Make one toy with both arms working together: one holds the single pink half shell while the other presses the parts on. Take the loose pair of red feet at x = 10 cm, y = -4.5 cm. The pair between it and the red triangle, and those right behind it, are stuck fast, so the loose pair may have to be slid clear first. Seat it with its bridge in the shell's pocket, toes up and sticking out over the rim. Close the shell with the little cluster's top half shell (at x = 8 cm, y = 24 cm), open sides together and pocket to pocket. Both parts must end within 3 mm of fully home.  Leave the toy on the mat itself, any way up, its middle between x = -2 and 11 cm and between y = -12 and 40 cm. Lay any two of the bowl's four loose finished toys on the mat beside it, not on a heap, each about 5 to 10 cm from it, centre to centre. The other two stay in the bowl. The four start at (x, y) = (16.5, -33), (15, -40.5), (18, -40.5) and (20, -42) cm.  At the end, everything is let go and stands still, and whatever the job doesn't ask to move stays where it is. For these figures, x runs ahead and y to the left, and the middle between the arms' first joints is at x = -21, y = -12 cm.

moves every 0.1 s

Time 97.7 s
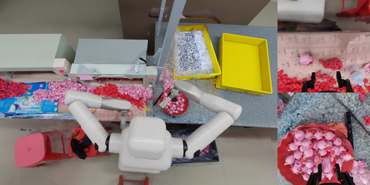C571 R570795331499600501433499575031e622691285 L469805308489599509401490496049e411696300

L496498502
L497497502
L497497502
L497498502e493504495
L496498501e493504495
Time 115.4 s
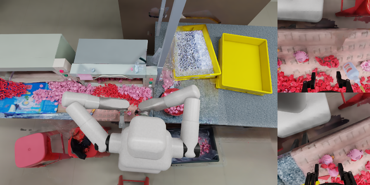C571 R503813300479598501408479534045e577698310 L467804310489599509401490496049e407696297

hold
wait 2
R500494501
R500488501
R500488501
R500488501e509498499
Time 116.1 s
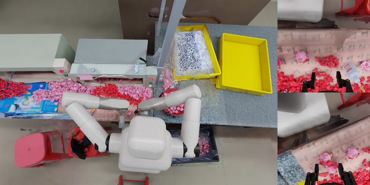C571 R503809300479598501408480534045e578696310 L467804310489599509401490496049e407696297

R501486500e510497499
R500485500
R500485501
R500489501
R500495501
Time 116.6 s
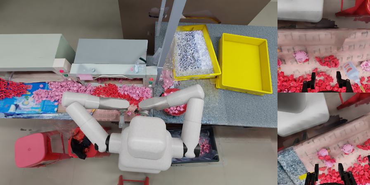C571 R503803300479598502408479534045e581694309 L467804310489599509401490496049e407696297

hold
hold
hold
hold
hold
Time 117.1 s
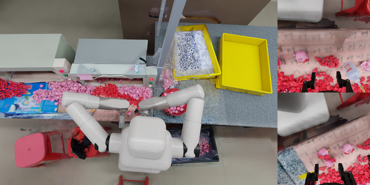C571 R503803300479598502408479534045e581694309 L467804310489599509401490496049e407696297

hold
hold
hold
hold
hold
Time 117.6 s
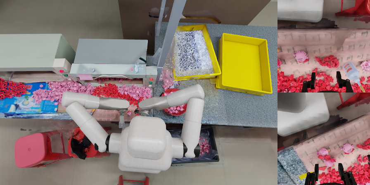C571 R503803300479598502408479535045e581694309 L467804310489599509401490496049e407696297

hold
hold
hold
hold
hold
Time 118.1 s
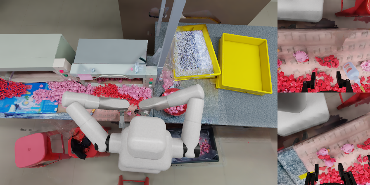C571 R503803300479598502408479535045e581694309 L467804310489599509401490496049e407696297

done
